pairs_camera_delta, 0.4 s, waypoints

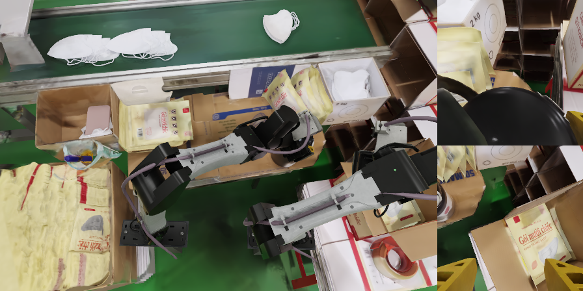R 367 38 677, 30 -16 94, 95 9 -29, 52. L 250 -31 868, 76 -9 64, 34 90 -29, 83. Camera 967, 0 -41 -91

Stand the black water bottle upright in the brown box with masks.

R: position x=+0 y=+0 z=+0 rotation rx=+0.1 ry=+0.0 rz=-0.1 grip=+1 | L: position x=-15 y=-28 z=-69 rotation rx=+6.5 ry=+6.4 rz=-3.7 grip=-41
